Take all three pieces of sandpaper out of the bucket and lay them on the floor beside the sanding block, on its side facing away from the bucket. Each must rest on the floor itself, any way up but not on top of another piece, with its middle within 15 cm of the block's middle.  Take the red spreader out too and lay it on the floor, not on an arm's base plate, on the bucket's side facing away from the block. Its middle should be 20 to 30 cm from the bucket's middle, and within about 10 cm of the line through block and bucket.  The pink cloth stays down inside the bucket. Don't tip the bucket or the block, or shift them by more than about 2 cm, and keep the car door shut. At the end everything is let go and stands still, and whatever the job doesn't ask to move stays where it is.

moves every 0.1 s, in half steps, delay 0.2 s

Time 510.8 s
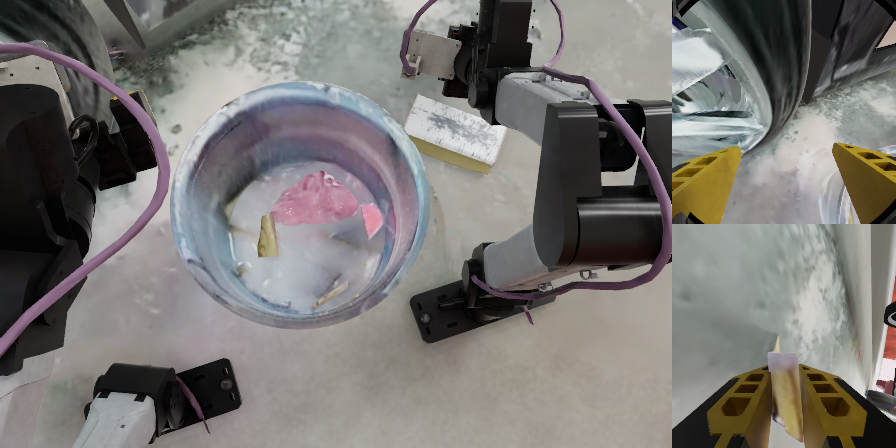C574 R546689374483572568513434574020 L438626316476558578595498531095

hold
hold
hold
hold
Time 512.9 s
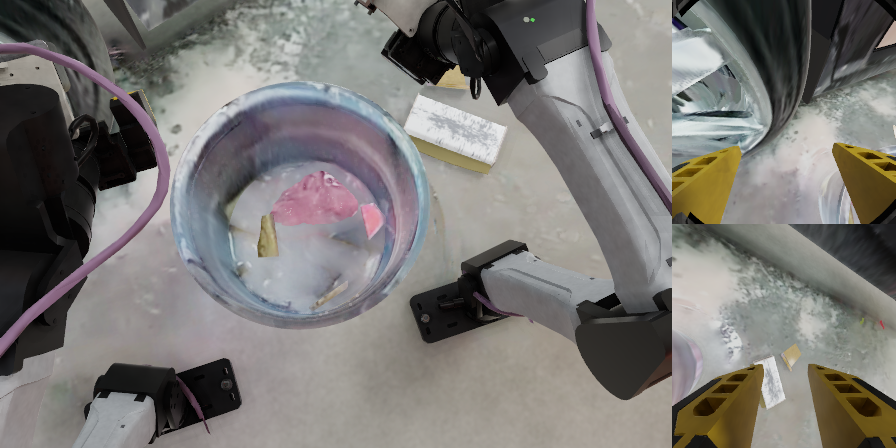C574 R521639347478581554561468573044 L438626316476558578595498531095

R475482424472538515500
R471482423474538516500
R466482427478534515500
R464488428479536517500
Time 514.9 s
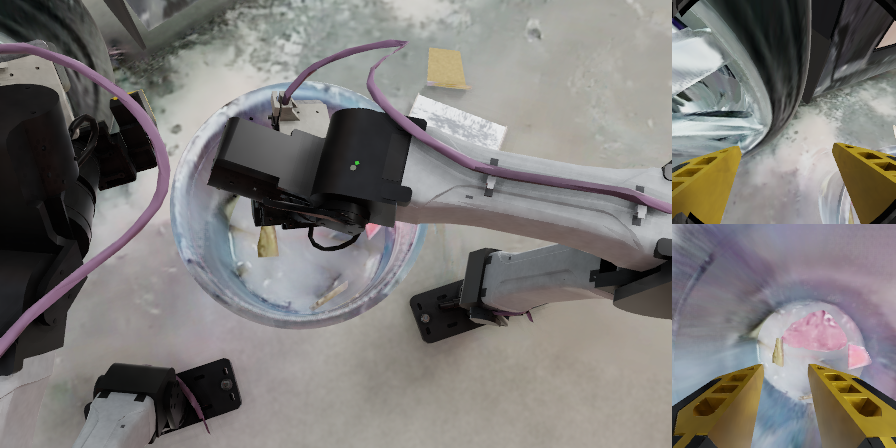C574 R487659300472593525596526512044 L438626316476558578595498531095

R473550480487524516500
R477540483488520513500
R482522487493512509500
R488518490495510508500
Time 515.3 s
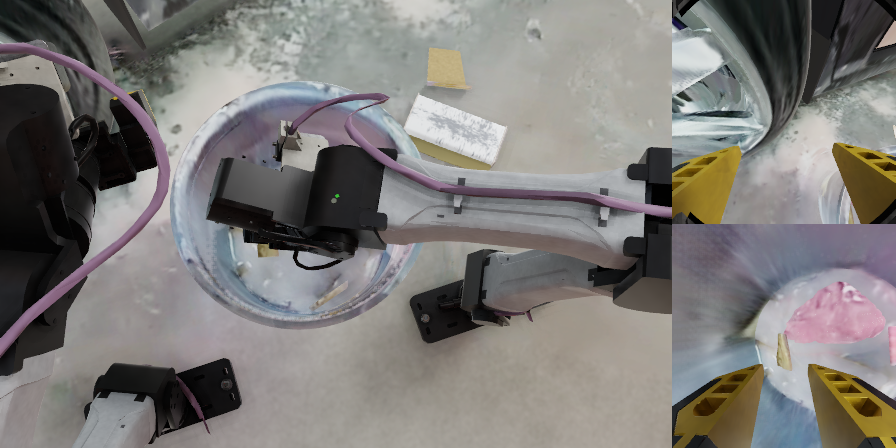C574 R483669297469592523595532497044 L438626316476558578595498531095

R493518492496506506500
R499522492495506504500
R500520494497504503500
R498516494497504503500
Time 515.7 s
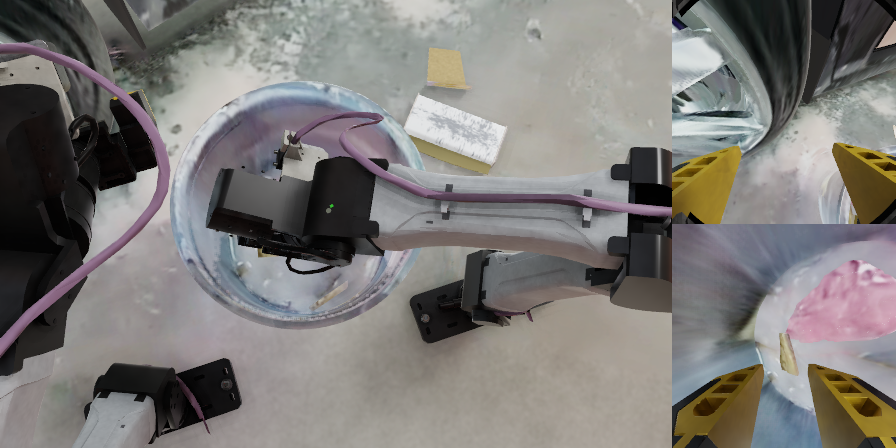C574 R482672296467592522593536491044 L438626316476558578595498531095

R498516494
R500516494496502501500
R500516494
R502510495
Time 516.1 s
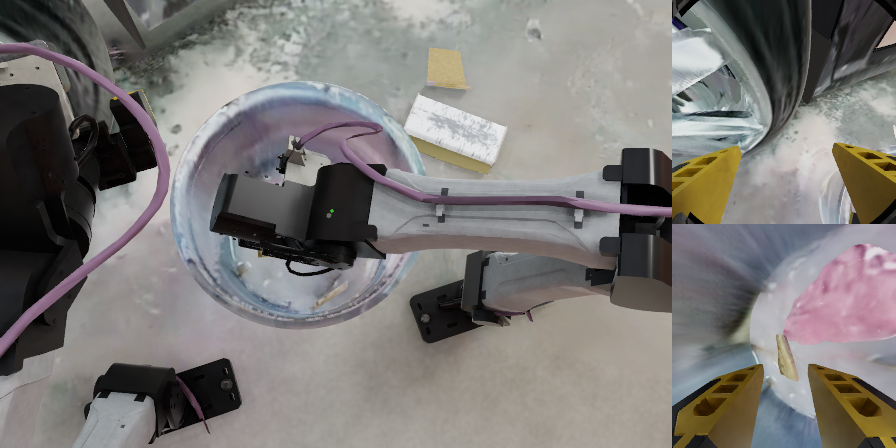C574 R481675296465591522592538487044 L438626316476558578595498531095

R503504497
R505502496
R506502498
R507502497
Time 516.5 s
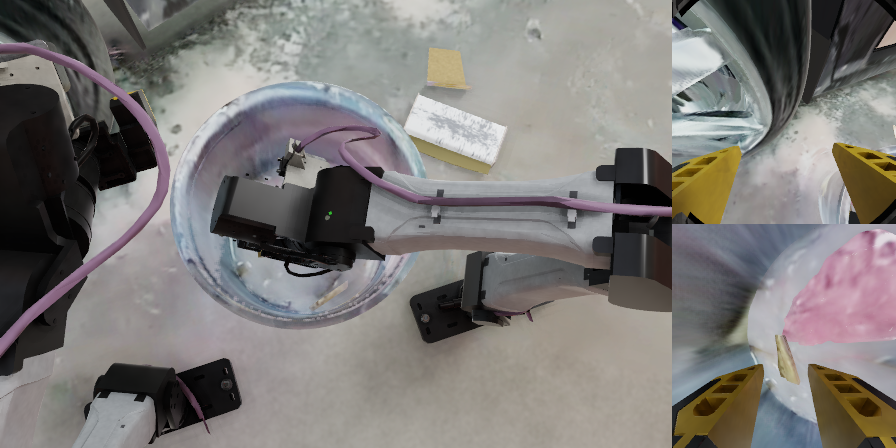C574 R481676296464591521591539486044 L438626316476558578595498531095

R507502497
R507502497
R507502497
R506502498
R504500499
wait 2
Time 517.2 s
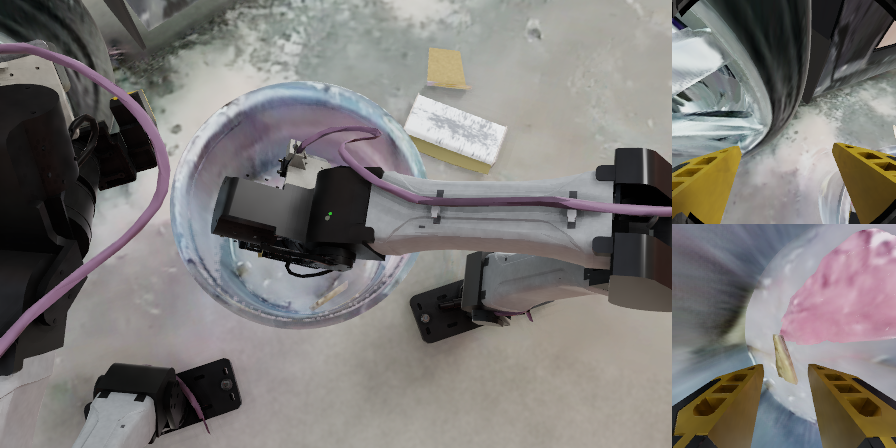C574 R481676296466592521592537486044 L438626316476558578595498531095

hold
hold
R495506498501496497500
R492514497500490496500
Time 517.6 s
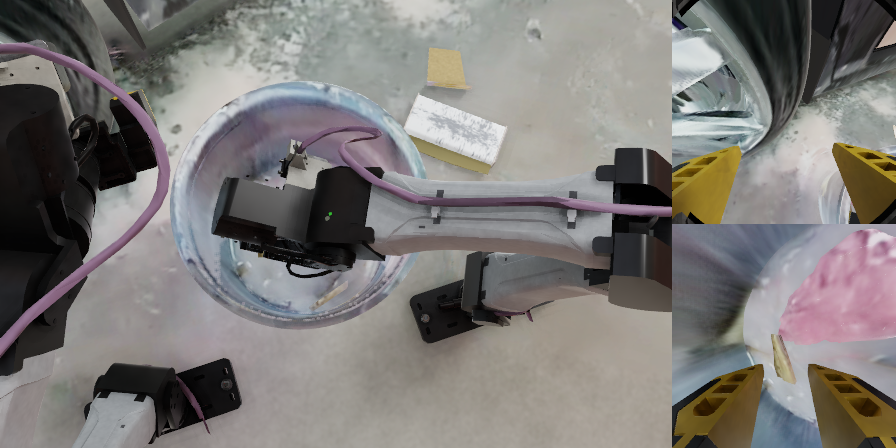C574 R482677296466592521592537487044 L438626316476558578595498531095

R490522497500486494500
R489528498499484492500
R489528498499488496500
R490530502499494498500
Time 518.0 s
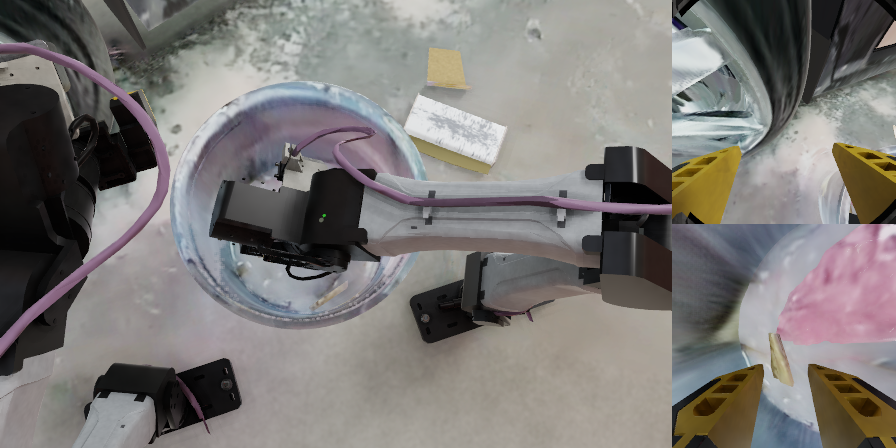C574 R481679295469593519594533492044 L438626316476558578595498531095

R493528503
R491528504
R489518504
R489510504
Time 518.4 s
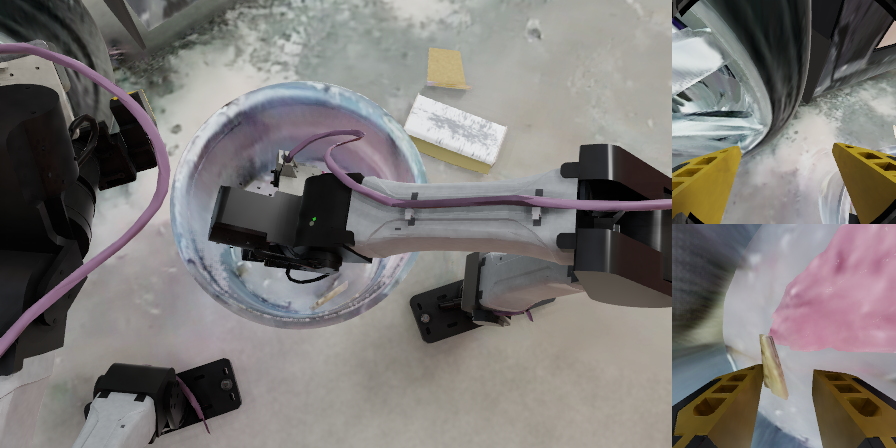C574 R482684294470594517595531495044 L438626316476558578595498531095

R500506504499500498500
R510506505500500494500
R519506504499500487492
R526506505498502484492
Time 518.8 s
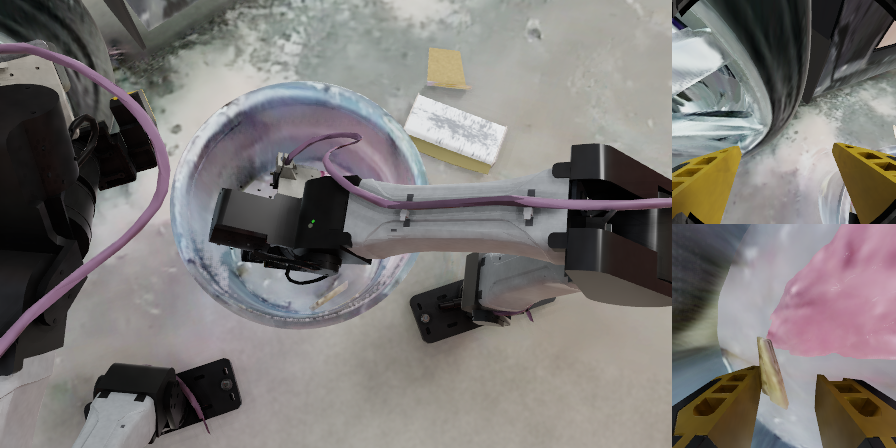C574 R481685294470594517595531496044 L438626316476558578595498531095

R530506506499502481487
R528502506500502483491
R517498506500502489487
R507494508500502494491
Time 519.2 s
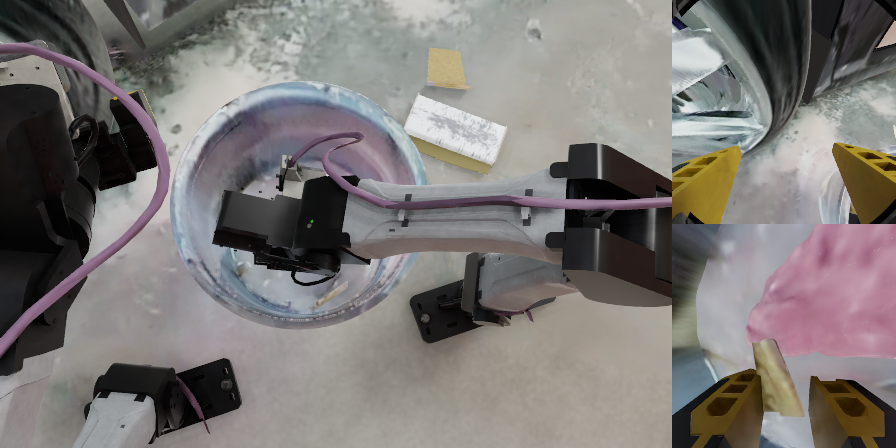C574 R485686294477596516597524496029 L438626316476558578595498531095

R499492509501504497495
R495492510
R493492511
R493492509
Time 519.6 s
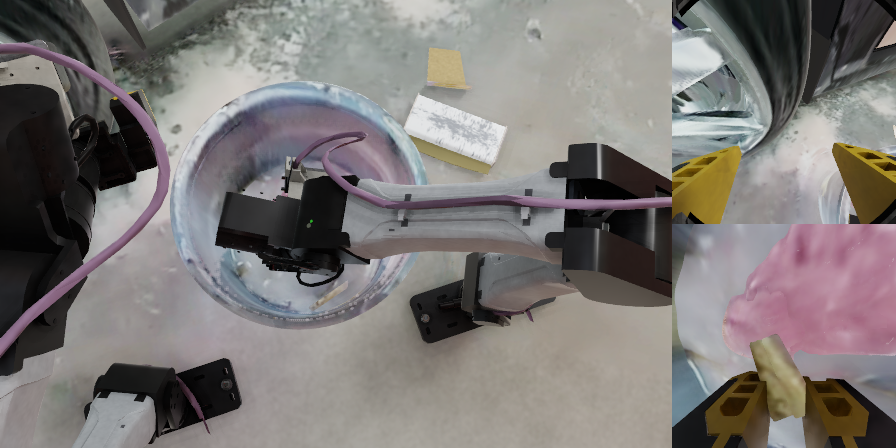C574 R487686293480597516598521497021 L438626316476558578595498531095

R493492509503504501479
R497496508503502501479
R500500506502502499489
R501502504502502499491
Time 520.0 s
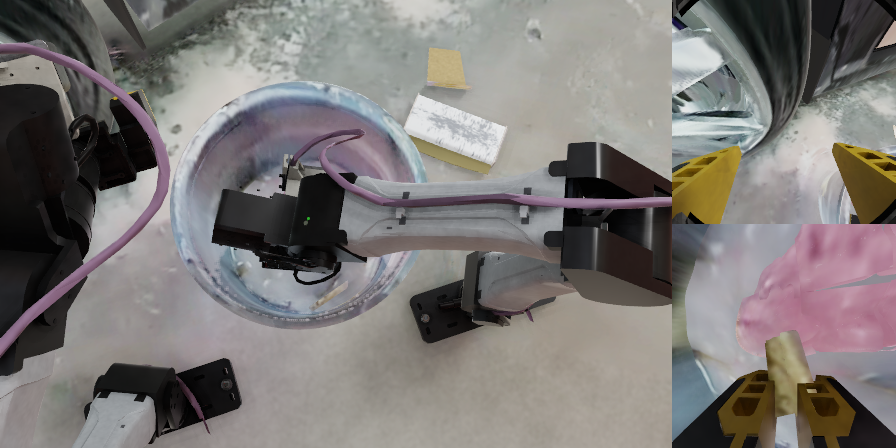C574 R486685294479596516598522496010 L438626316476558578595498531095

R501500502500502500491
R501500502500500500491
R500484500
R500470500
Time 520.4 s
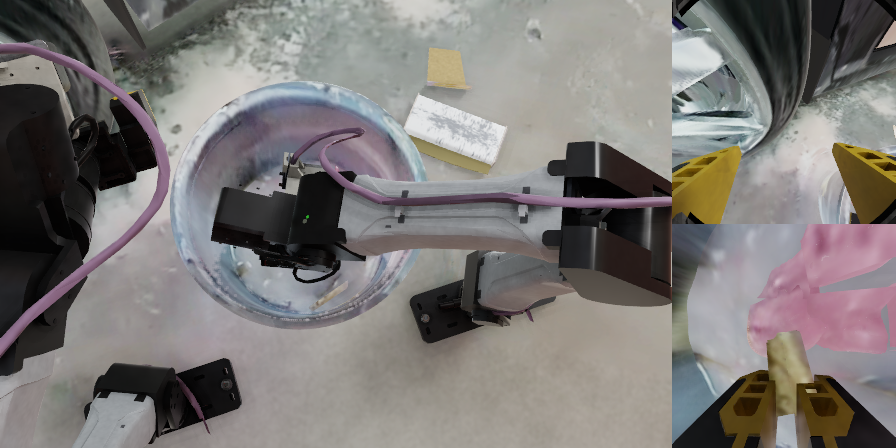C574 R486685295480597517598521496010 L438626316476558578595498531095

R500442500
R503420501
R509396501
R515382499
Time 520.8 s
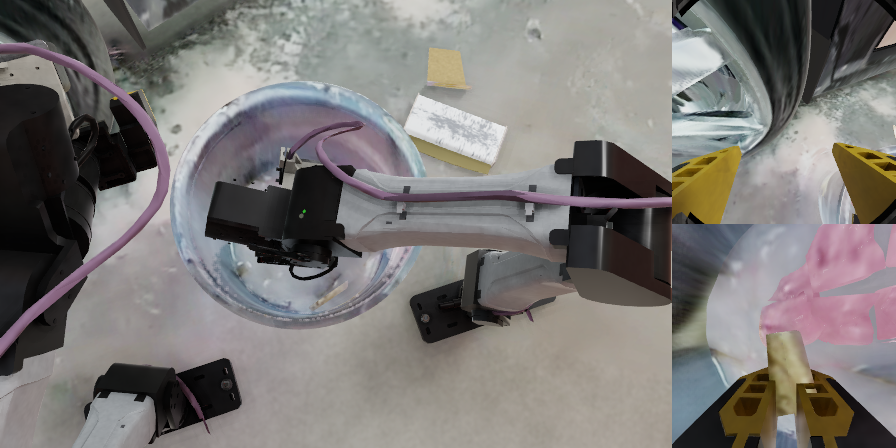C574 R485679295480597517598521495010 L438626316476558578595498531095

R520418497
R526460495
R529496493499500492491
R521500494498498494491
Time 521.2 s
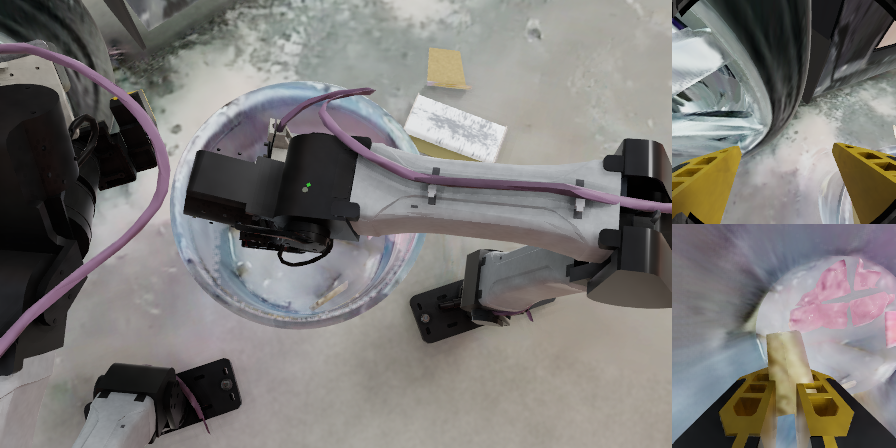C574 R484664296477596517597524495010 L438626316476558578595498531095

R512498498
R507498497
R506496498
R503498497
